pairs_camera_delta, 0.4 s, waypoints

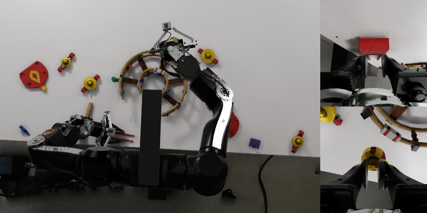R 49 -232 1479, 9 -36 93, -98 12 14, 16. L -152 117 1550, 79 23 57, 16 -97 16, 27. Camera 1560, 0 -15 -99

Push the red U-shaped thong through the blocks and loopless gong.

R: position x=-36 y=+53 z=-15 rotation rx=-19.7 ry=-6.2 rz=+5.0 grip=-16 | L: position x=+0 y=+0 z=+0 grip=-27
